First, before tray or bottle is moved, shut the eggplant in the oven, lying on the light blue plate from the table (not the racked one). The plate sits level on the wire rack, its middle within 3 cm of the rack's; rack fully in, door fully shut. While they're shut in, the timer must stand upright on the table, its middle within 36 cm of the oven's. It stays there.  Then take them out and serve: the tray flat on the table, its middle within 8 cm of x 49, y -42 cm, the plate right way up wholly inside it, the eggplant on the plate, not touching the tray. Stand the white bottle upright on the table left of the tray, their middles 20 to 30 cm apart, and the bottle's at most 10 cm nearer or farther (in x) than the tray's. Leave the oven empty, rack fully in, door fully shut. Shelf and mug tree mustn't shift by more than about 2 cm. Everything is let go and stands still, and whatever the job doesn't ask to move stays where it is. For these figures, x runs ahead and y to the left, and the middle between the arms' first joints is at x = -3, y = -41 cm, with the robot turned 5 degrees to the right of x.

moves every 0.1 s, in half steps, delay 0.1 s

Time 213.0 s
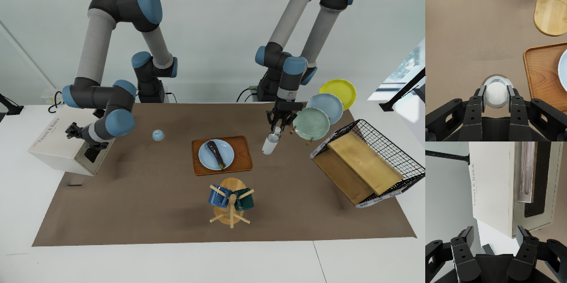C556 R374655356419557514557582491060 L578675389498594465400499503027

L500504498
hold
hold
hold
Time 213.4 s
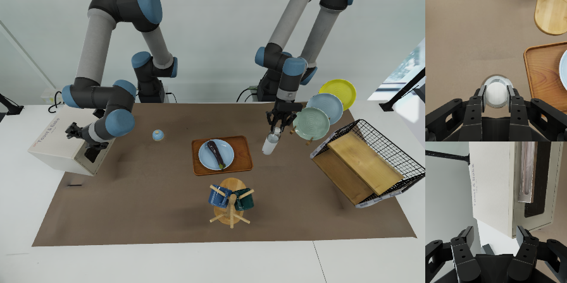C556 R374655356419557514557582491060 L578676389498594466400500503027

hold
L500496498500500500540
L500496498500500500540
L502496500500500500540
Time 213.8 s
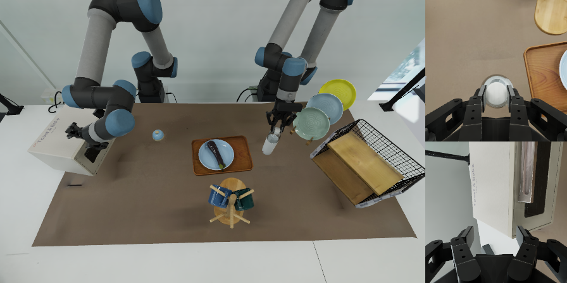C556 R374655356419557514557582491060 L578676389498594466400500503027

L502498500500500500540
L502462514500500500537
L501424528500500500522
L501390540500500500509
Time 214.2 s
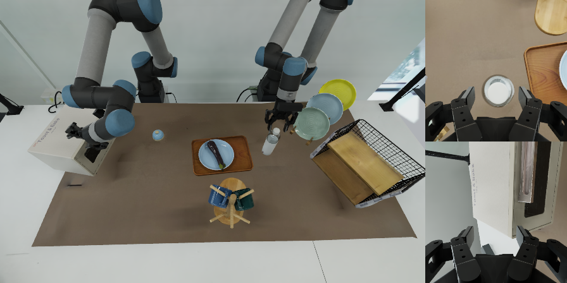C556 R374655356419557514557582491060 L578674390499594466400500503067

L501366550
L501390542
L499422530
L500454518
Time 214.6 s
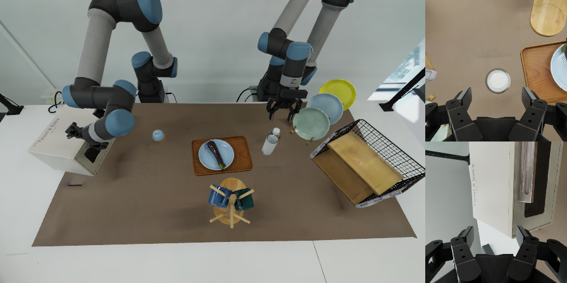C556 R374655356419557514557582491060 L578660394499594466400500503070

L498476510
L498488504
L498494502
hold
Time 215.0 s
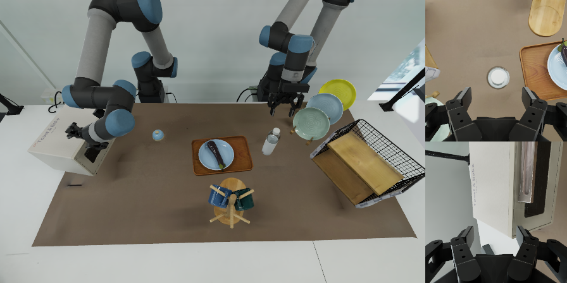C556 R374655356419557514557582491060 L578657396499594466400500503070

hold
hold
hold
hold
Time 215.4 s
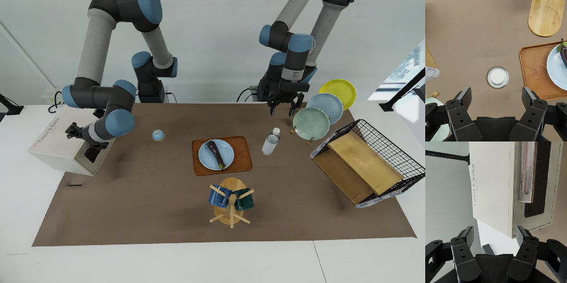C556 R374655356419557514557582491060 L578657396499594466400500503070

hold
hold
hold
hold
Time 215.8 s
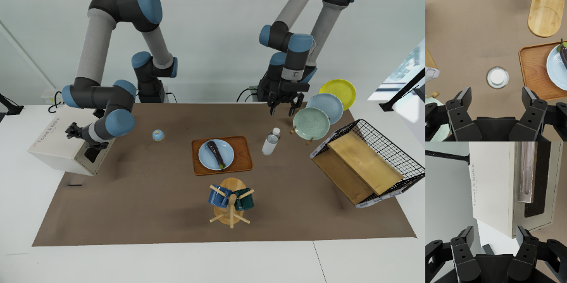C556 R374655356419557514557582491060 L578657396498594466400500503070

hold
hold
hold
hold
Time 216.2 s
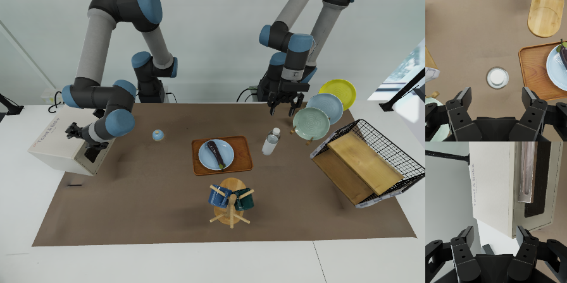C556 R374655356419557514557582491060 L578657396498594466400500503070

hold
hold
hold
hold
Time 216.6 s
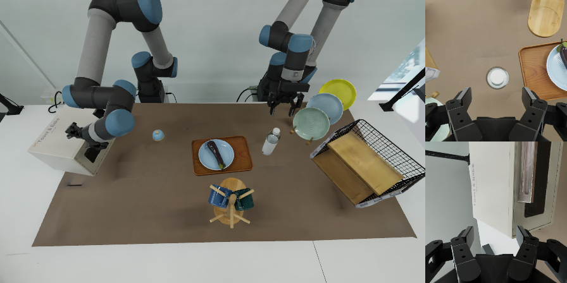C556 R374655356419557514557582491060 L578657396499594466400500503070

done
